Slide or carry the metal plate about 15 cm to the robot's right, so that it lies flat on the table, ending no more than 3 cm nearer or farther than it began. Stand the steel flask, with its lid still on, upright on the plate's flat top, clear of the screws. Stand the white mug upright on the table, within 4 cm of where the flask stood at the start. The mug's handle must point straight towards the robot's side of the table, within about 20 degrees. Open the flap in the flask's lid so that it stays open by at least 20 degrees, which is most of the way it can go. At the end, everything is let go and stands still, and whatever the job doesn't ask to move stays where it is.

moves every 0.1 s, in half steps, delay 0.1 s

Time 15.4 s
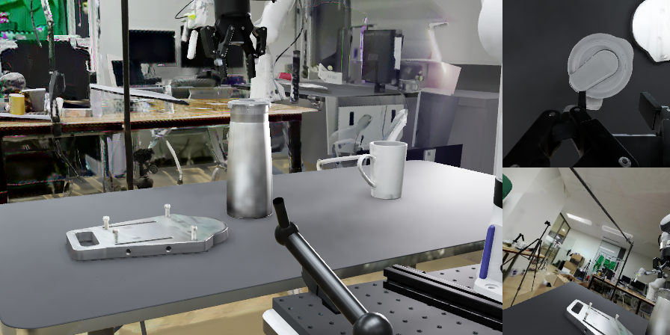C511 R489519565509598483410501456060e552435480

R497498515494496498500
R496498509494496498500
R495498504494498498500
R494496498494498498500
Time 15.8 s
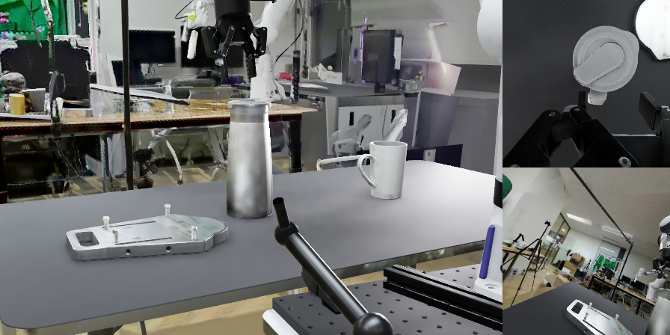C511 R489519568510598482411501455060e551437483

R494496495494498498500
R495496494493498500500
R495496494
R495498496
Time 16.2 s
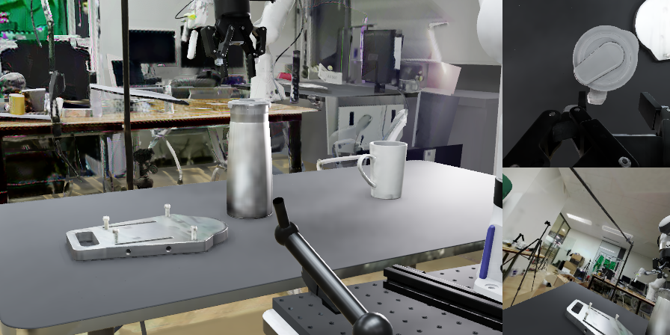C511 R489518567510598481411500455060e550438484

hold
hold
hold
hold
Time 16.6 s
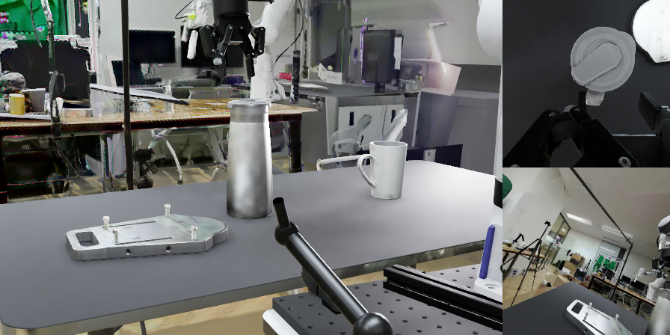C511 R488519567510597479411500454060e550439484

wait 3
R505522504500506500500
R507546510500512500500
R511570515503516500500
R509586519503520500500
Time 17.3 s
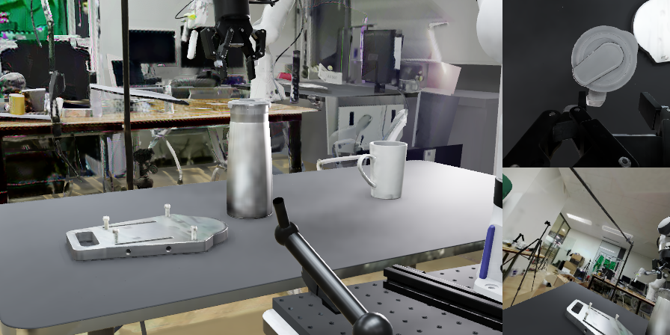C511 R489521568510597478410499456060e549440485

R507590510504518501500
R504588501504514501500
R503580492504510501500
R502574487504506501500
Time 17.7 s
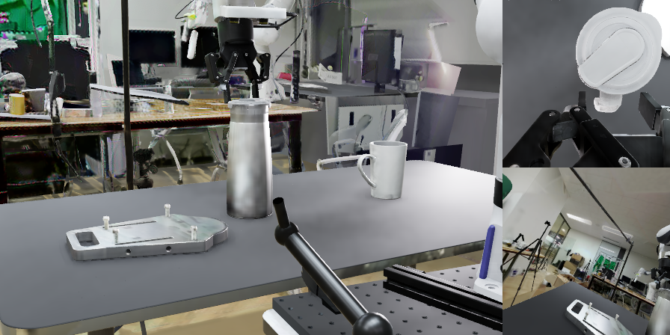C511 R491533570509597477408500461060e548443487

R501560486504506501500
R497550483506504502500
R495532486506504502500
R494518488506504502500
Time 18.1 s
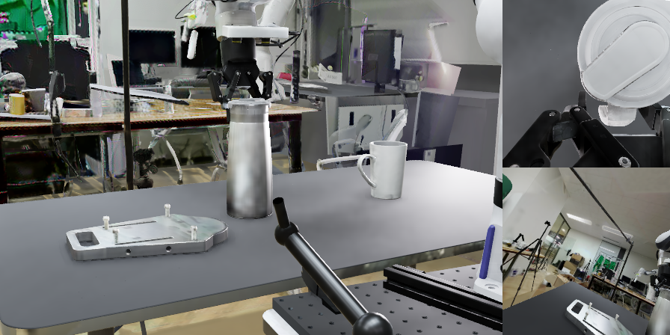C511 R492543569509597477407500463060e548443488

R493508490506502502460
R493504490506502502460
R493504490506502502460
R495504489504502501460
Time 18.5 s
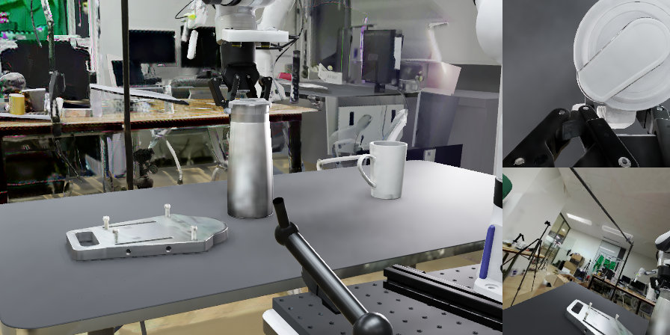C511 R491543569509597477407500463042e548443488

R499502487503504500464
R504500488501502498473
R504500491501502498474
R502500494501500498474
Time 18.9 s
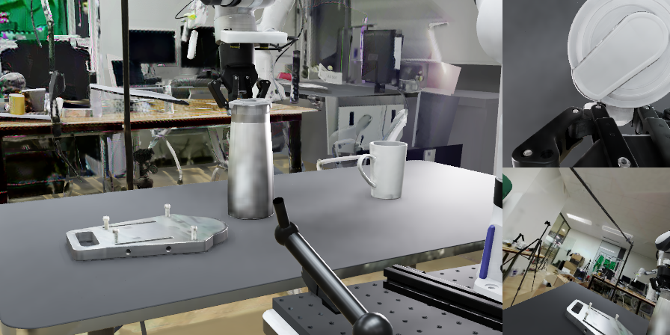C511 R491544568508597479407500464027e548442487

hold
hold
hold
hold
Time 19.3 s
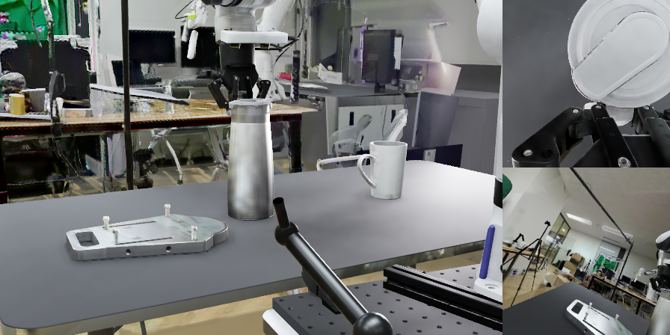C511 R491544567508597479407500464027e548441486

R503488502
R502476504
R503448502
R502420504
R503424502
R503436502
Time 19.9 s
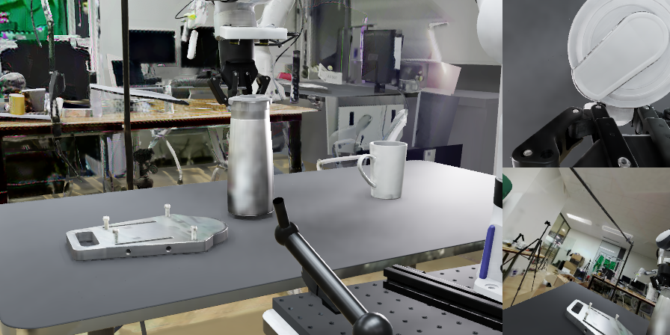C511 R490539567508598480407500464027e549440485

R504458501
R506474502
R505482504
R505484504
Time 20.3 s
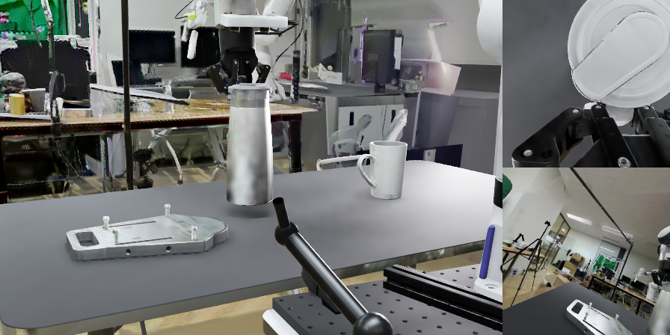C511 R491536567508598480407500464027e550439484

R504484505
R501488508
R501494508
R501500508
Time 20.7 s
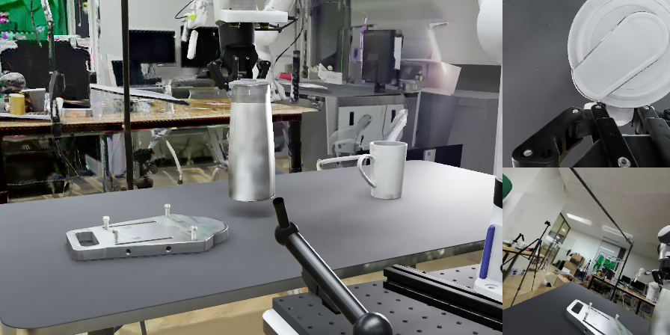C511 R491533567509597479407500463027e550439484

R501504506
R499506504
R499506502
R499504502
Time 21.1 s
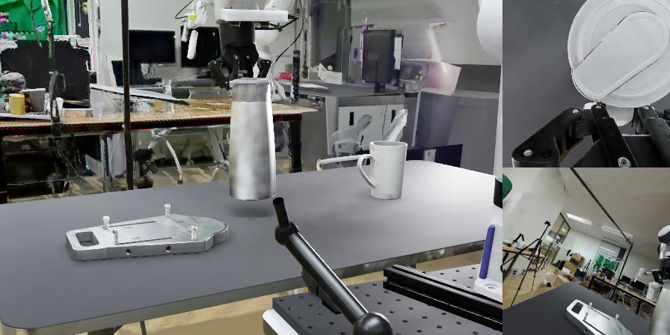C511 R491534567509597479407501464027e550439484

hold
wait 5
R482486477
R462474457
R454470447
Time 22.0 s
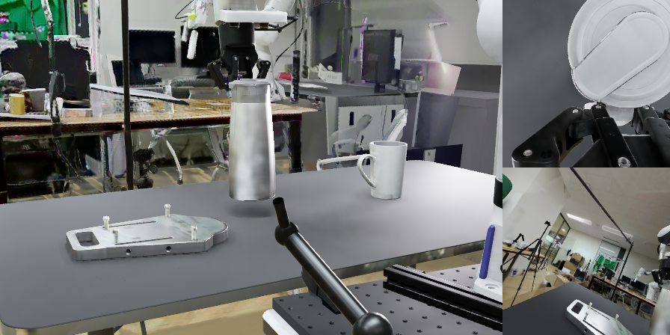C511 R490534567509597479407500463027e549439484

R443466432
R441466425
R440470419
R441476415
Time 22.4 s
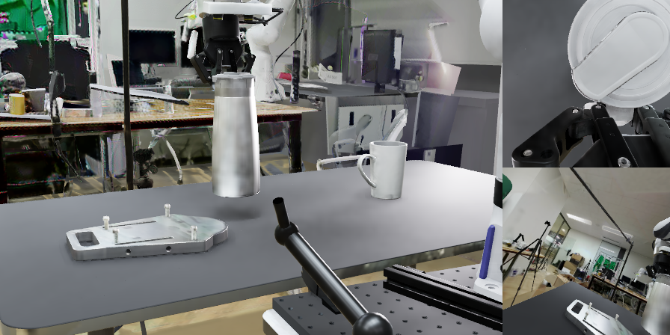C511 R481530560509597479407500463027e548438482

R440482412
R443488412
R444492410
R446496411
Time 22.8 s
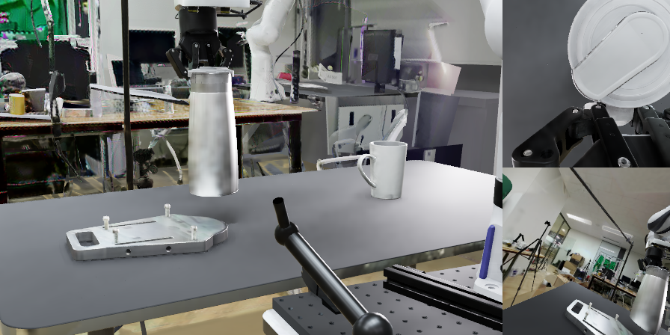C511 R470527548509597479407501462027e545437477

R446498411
R445498413
R443498412
R442498413
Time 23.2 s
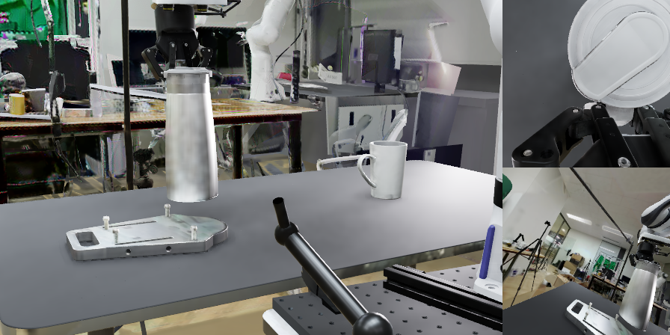C511 R460527536510597479407501462027e543437474

R443508419
R447516427
R453522442500504503490
R467536461501504506490
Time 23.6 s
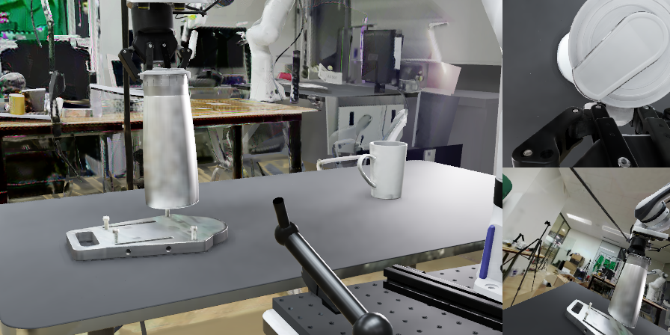C511 R453528525511597479408502462027e541437471

R476544478501504506490
R487548488501504506490
R490544490501506506490
R488536489501504506490
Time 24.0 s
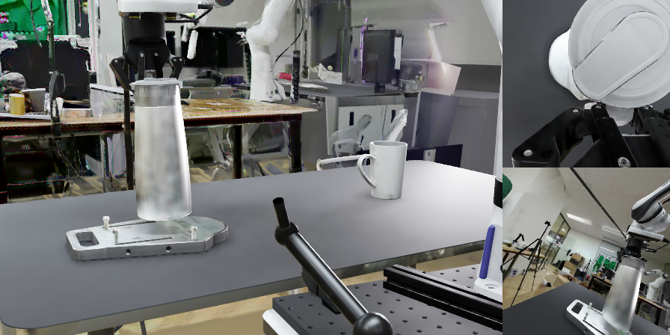C511 R451532523511597479408502462027e539438471

R488530489501504506490
R489528487499504504490
R489522487499504504490
R489522487501504506490
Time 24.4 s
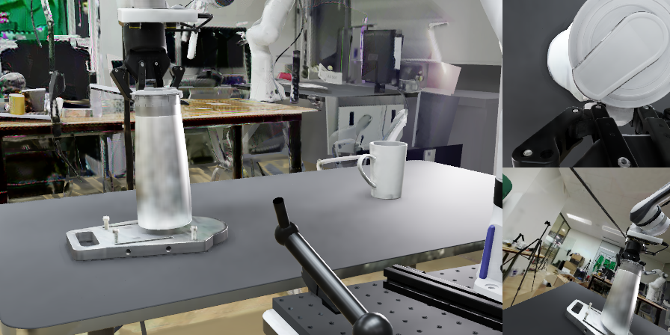C511 R451536524511597479407502462027e539439471

R487524488501504506490
R488520486501504506490
R488516486501504506490
R489512487501504506490
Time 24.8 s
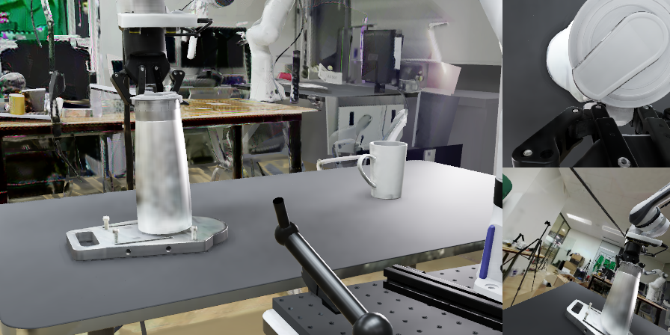C511 R451538524511597479407502462027e538440471

R489510487501504506490
R489508487501504506490
R489508487499504504490
R492508487
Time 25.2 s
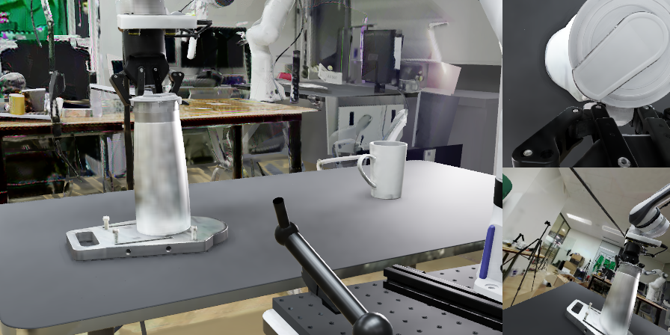C511 R450538523510597479407502463027e538440471

R497508488
R501506491
R505506494
R505506496
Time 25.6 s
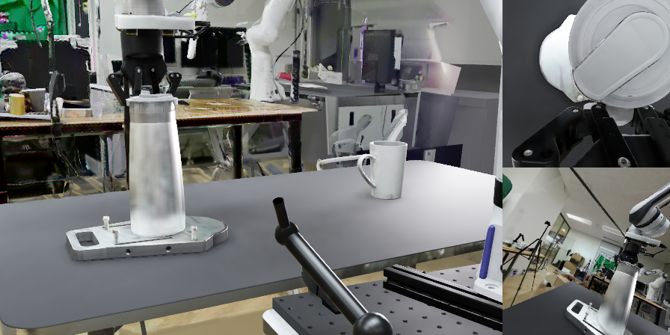C511 R449538522508597479407500464027e538439471

R505506496
R504506498
R504506498
R503506500
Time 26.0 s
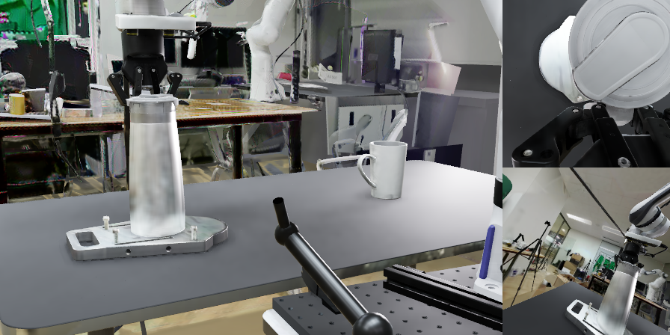C511 R449538522508597479407500464027e539439471

R503506500500500500524
R503506500500500500524
R503506500500500500524
R500500503500498500516
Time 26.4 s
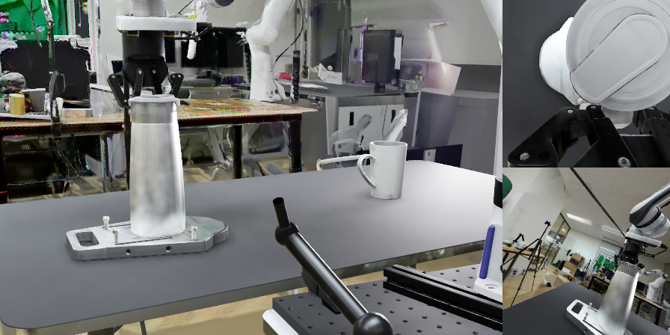C511 R450540521509597478407500464039e539439471

R497494508502500501506
R495490511
R495490511
R495490506
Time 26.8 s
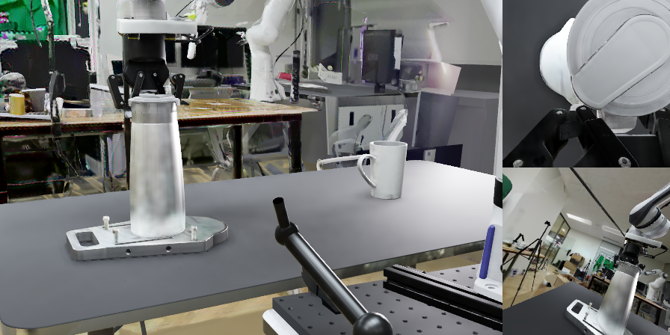C511 R450540521509597479407500464050e539439470

R496492505
R496496502
hold
hold
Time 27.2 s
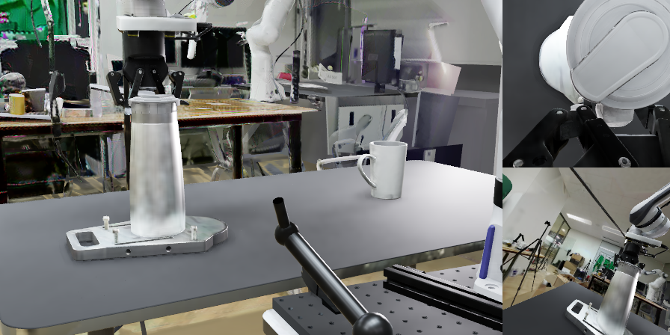C511 R449539522508597479407500464050e539439470

R498472506
R496442512
R496408519498498499485
R498386523500498497485
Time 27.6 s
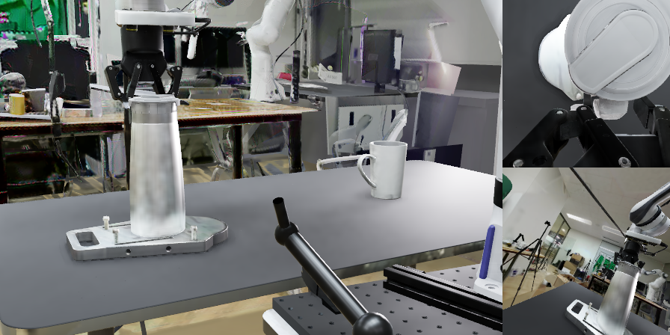C511 R448533523507598480407499464047e539438470

R501390506498500496468
R504404488498502496478
R509442467498504496472
R511472454498504496481
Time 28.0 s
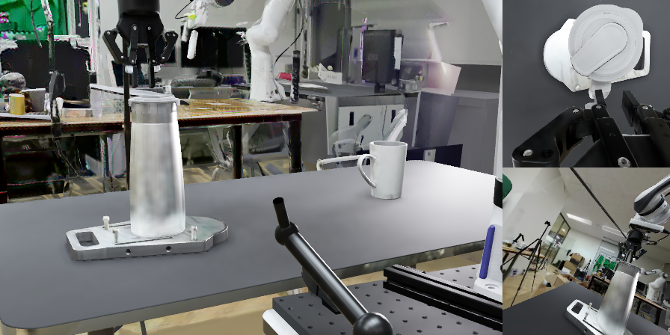C511 R447517524506598480407498464016e540437469

R512494447498504496491
R515504452498502496500
R517506456498502496493
R517506463500504497493
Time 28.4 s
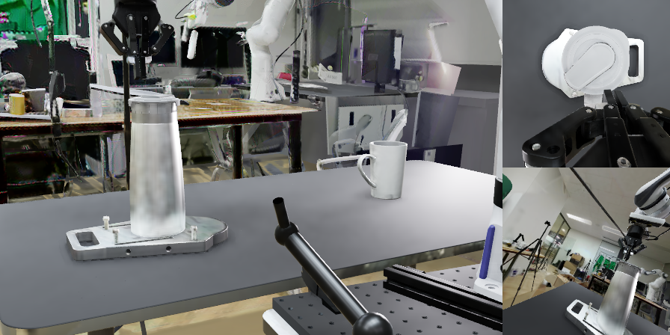C511 R447516518507598479407499464006e542435467

R516504467500504497495
R514504471
R512504474
R512504474
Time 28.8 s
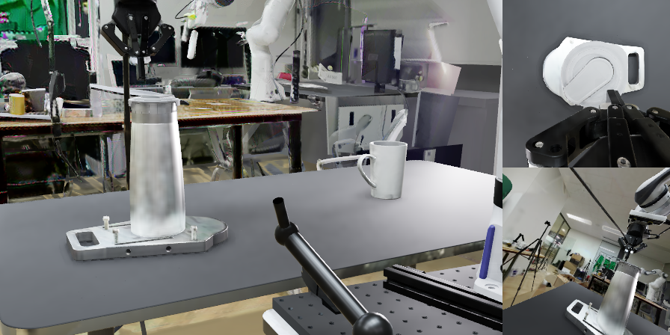C511 R448516514508597478406500465000e543433466

R509504474
R510504480
R508504486
R507506490
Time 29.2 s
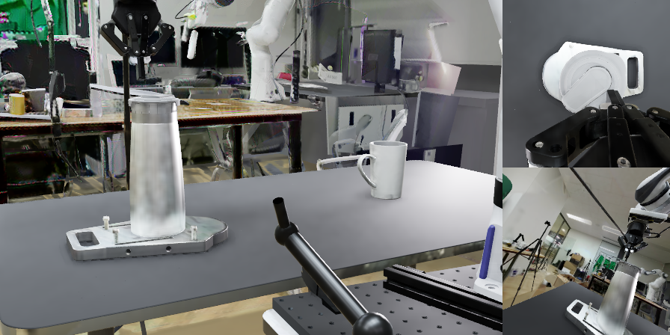C511 R448516512509597478406500465000e543432465

R507506493
R505506494
R505506494
R506504495
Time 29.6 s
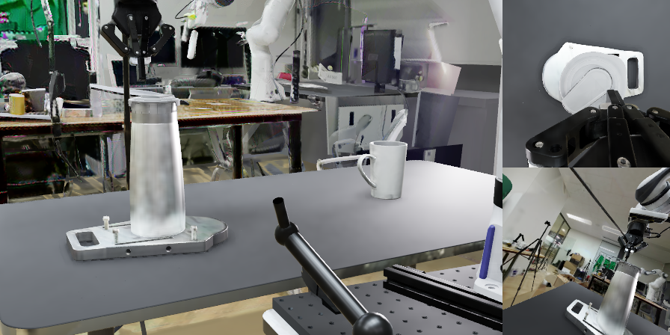C511 R448516511508597478406500465000e544432464

R505502496
R504500501
R505498504
R503500507
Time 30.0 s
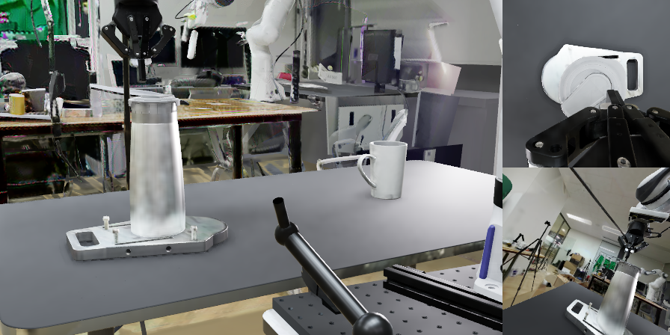C511 R449517510508597478406500466000e545431464

R501500506
R501502506
hold
hold
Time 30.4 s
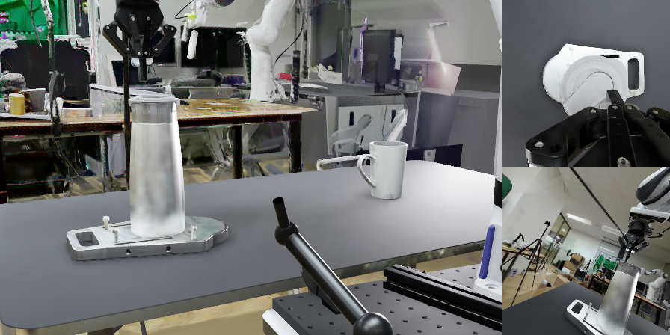C511 R449517511508597478406500466000e545431464

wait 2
R503508492
R507514483
R513520475
R517520470
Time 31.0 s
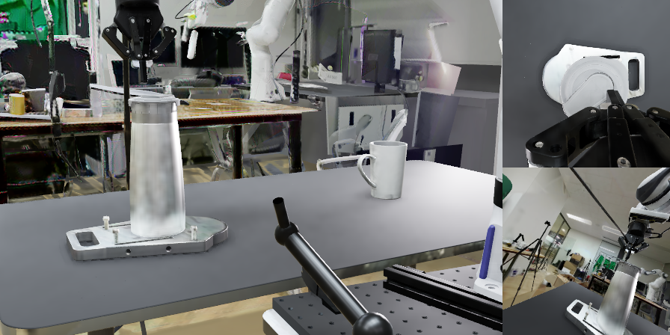C511 R450519509508597478406500466000e546430463

R515516476
R512514484
R510512490
R507514493
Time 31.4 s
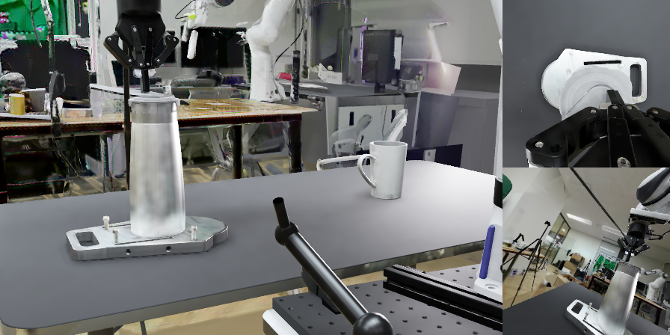C511 R451522507508597478406500466000e547429463

R505516494
R504518495
R504520495
R505528496
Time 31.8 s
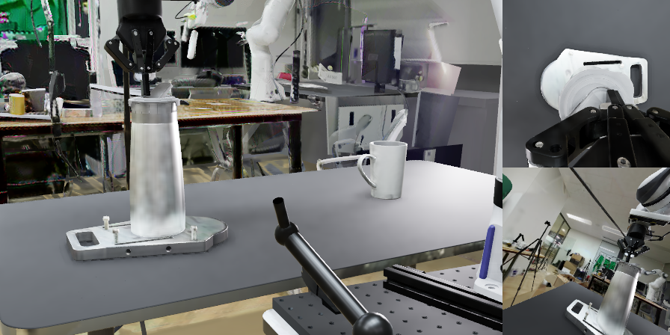C511 R451523507508597479406500466000e547429462

R505526496
R505526496
R507500497
R506472499
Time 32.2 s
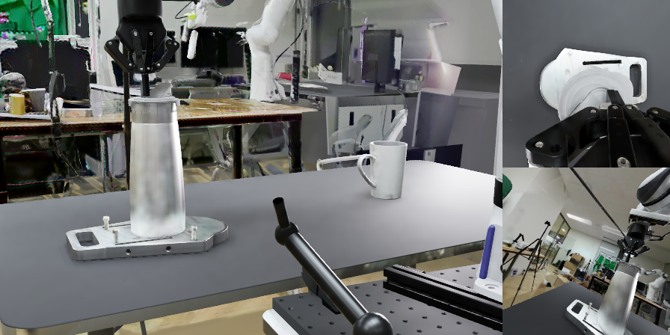C511 R451523507507597479406499466000e547429462

R507438497500502497520
R507404497500502497520
R507388497500502497539
R508388499500500497529
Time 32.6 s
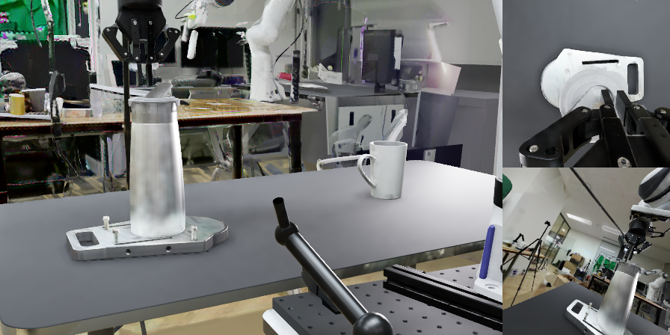C511 R451514506506598480406499466022e549428461

R507422500498500496520
R507458500496500495511
R506484502496500495500
R506498502496500495500
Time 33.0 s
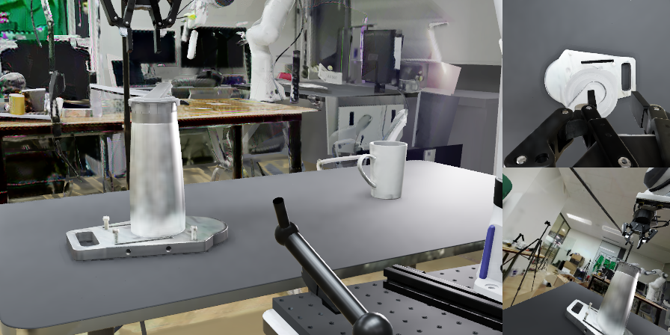C511 R451505506505598480406498466042e551426460

R505498504496500495500
R505498504496500495500
hold
R496498502
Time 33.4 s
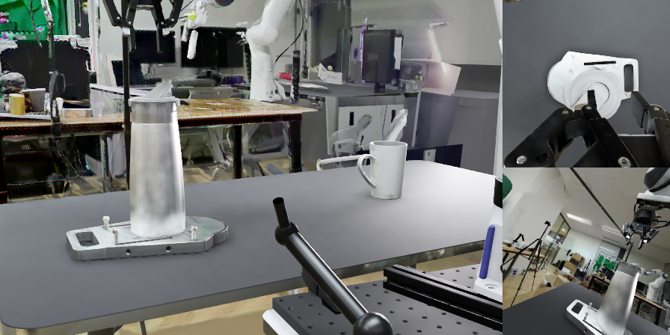C511 R452504507507598479406500467042e550426461

R494498498
R494500495
R495500496
R498500496
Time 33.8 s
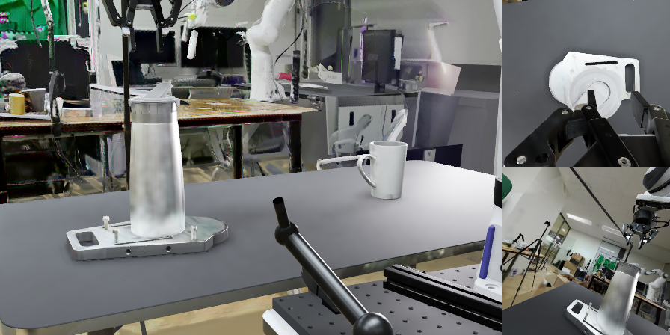C511 R452504507508597479406500467042e549427461

hold
hold
hold
hold
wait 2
